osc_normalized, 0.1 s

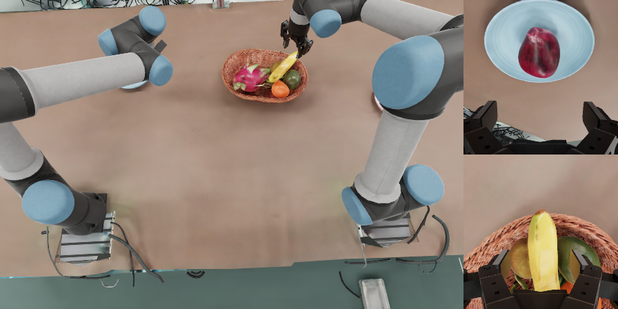R 570 -248 141, 1 0 -100, -78 -62 0, 60. L 572 368 174, 34 55 -77, -84 54 1, 85. Camera -181 8 985, 36 0 -93, -4 -100 -1

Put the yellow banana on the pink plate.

[0.001, -0.001, -0.054, 0.000, 0.000, 0.000, -0.40, 0.000, 0.000, 0.000, 0.000, 0.000, 0.000, -1.00]
